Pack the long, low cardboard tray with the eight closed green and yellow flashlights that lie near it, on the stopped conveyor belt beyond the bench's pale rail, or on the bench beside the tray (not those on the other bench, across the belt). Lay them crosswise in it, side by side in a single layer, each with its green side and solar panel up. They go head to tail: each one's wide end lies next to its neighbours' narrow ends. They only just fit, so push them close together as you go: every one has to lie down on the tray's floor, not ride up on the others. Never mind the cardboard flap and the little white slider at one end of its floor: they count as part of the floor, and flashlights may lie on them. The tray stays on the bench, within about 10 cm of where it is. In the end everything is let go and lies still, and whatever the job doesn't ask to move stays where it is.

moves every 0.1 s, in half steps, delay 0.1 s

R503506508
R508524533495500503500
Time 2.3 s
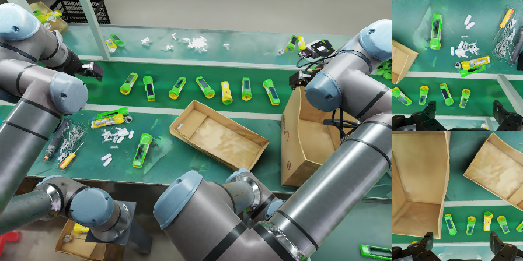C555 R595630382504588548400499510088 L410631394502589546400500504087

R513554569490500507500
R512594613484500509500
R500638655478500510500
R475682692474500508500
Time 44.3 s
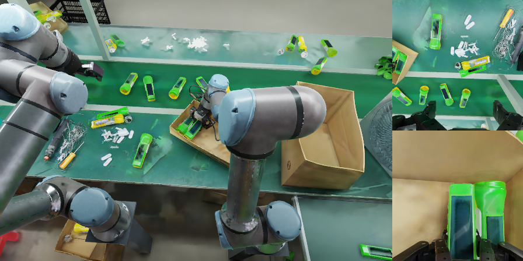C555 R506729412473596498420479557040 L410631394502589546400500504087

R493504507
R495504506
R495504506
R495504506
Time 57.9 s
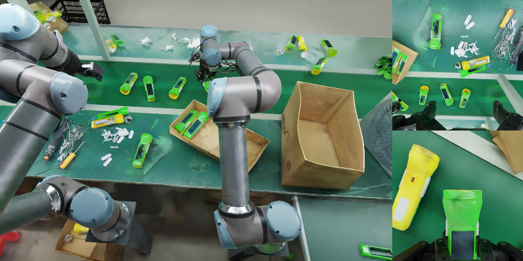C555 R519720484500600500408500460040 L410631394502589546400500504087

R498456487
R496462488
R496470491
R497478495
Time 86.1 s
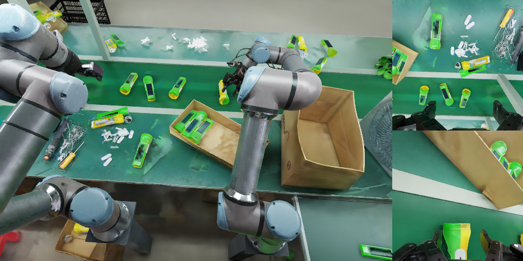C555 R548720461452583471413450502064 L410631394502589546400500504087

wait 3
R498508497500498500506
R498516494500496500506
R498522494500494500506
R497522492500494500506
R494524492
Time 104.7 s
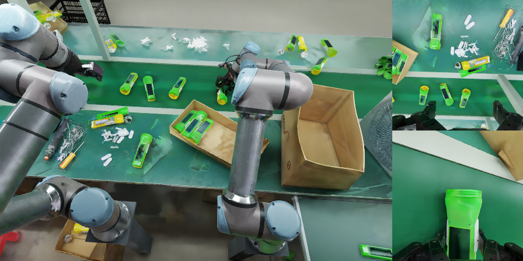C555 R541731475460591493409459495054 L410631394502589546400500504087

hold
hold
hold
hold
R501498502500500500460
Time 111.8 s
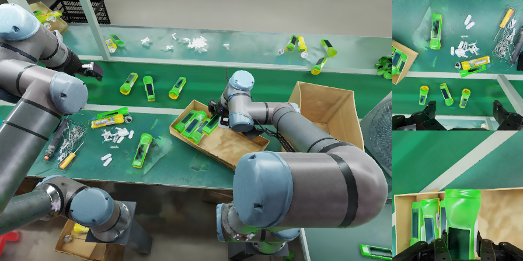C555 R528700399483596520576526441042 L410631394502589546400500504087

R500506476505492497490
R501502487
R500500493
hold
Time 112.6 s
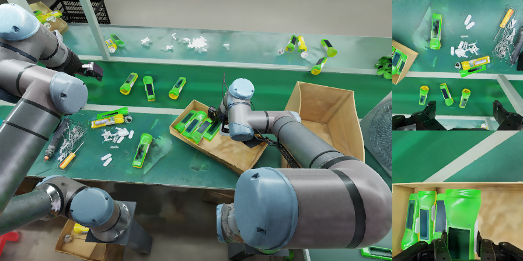C555 R528701394484596522580526446042 L410631394502589546400500504087

hold
R498512504
R497524507
R496530508
R493538507
R493542507
R493542507
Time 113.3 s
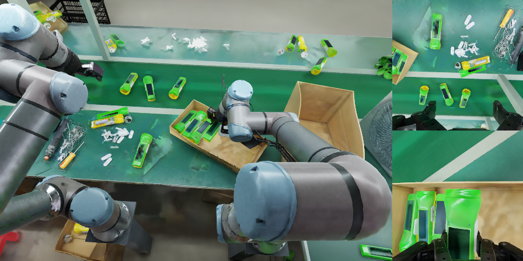C555 R528704395484596522580526446042 L410631394502589546400500504087

R493544507
R493546507
R493542507
R494544509
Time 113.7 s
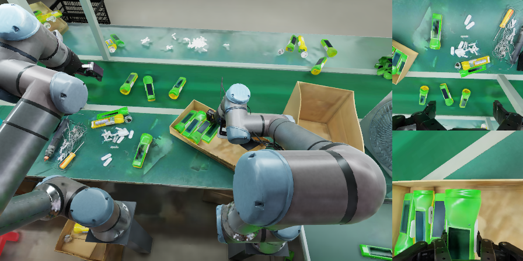C555 R527709396484596522580526446042 L410631394502589546400500504087

R494544509
R497542509
R497542509
R498542511
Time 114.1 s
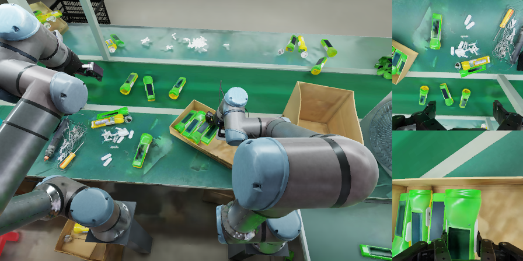C555 R526714397484596522580526446042 L410631394502589546400500504087

R498540511
R498540511
R498536511
R500534510
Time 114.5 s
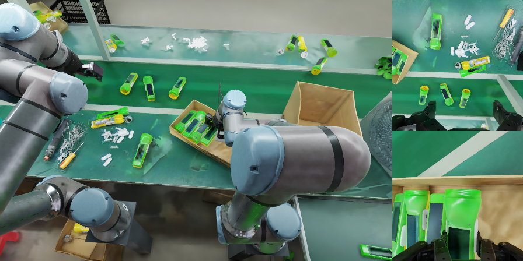C555 R526718398484596522580526446042 L410631394502589546400500504087

R500532510
R500526507
R500524507
R500520507
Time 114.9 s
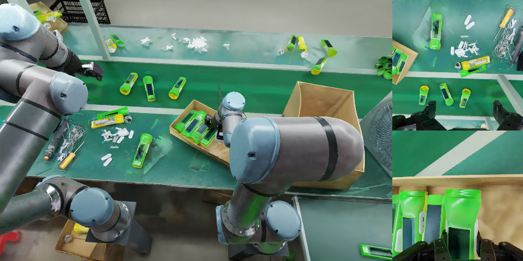C555 R526722399484596522580526446042 L410631394502589546400500504087

R500520507
R499518506
R499518506
R499516506
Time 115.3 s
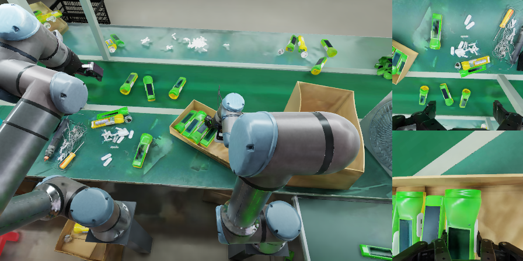C555 R526724400484596522580526446042 L410631394502589546400500504087

R499516506
R501514504
R498512504
R498510504
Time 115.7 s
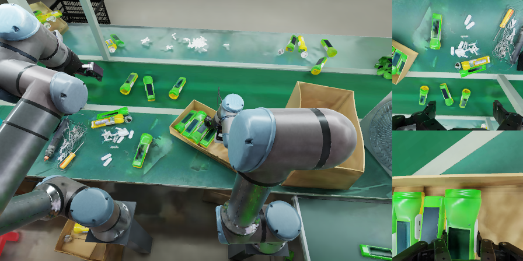C555 R526726401484596522580526446042 L410631394502589546400500504087

R496508505
R496508505
R496506505
R496506505
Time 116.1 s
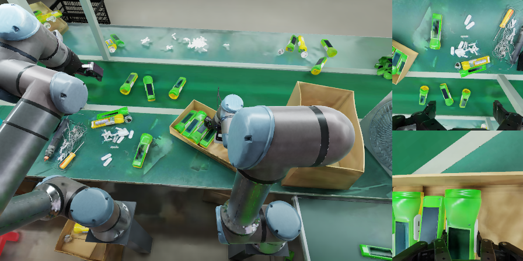C555 R525727401484596522580526446042 L410631394502589546400500504087

R496506505
R496506505
R495506506
R495506506
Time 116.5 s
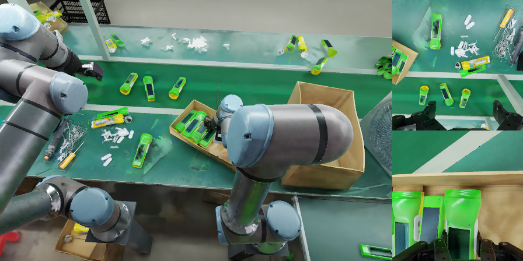C555 R525728401484596522580526446042 L410631394502589546400500504087

R495506506
R496506505
R498504504
R498504504
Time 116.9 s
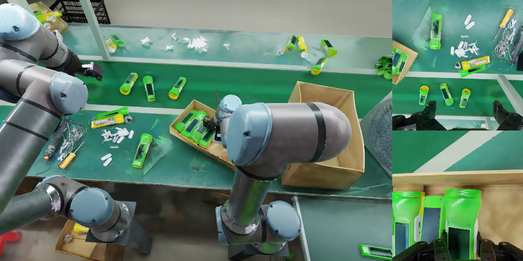C555 R524728402484596522580526446042 L410631394502589546400500504087

hold
hold
hold
R500500500500500500514
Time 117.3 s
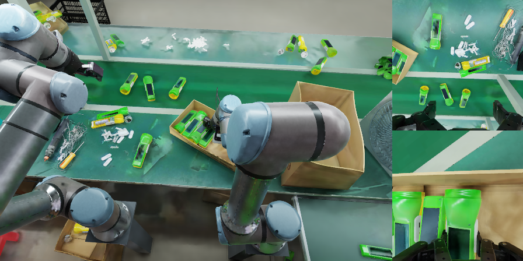C555 R524729402484596522580526446042 L410631394502589546400500504087

R502500499500500500507
R502500499500500500507
R503500498500500500507
R505488497
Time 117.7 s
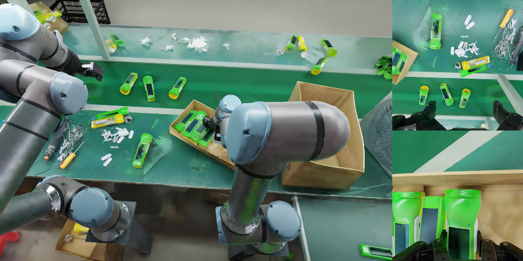C555 R524729402484596522580526446048 L410631394502589546400500504087

R507476495
R507464493
R509458492
R510454493
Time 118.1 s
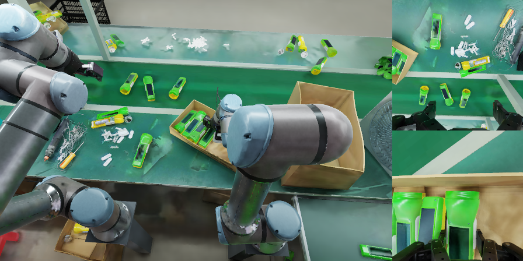C555 R525727402484596522580526446049 L410631394502589546400500504087

R510450493
R508456494
R508454494
R508454494
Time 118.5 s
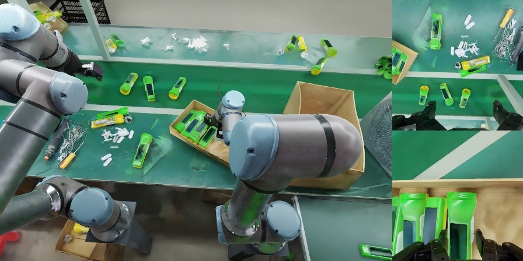C555 R526721401484596522580526446049 L410631394502589546400500504087

R509452496
R509452496
R509450496
R508450494
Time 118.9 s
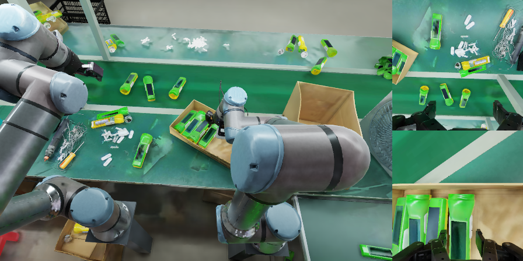C555 R527716400484596522580526446049 L410631394502589546400500504087

R508454494
R508454494
R508454494
R508452494
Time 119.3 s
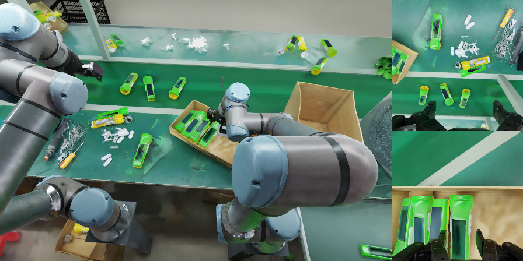C555 R528710399484596522580526446049 L410631394502589546400500504087

R508452494
R508450494
R508450494
R508454494
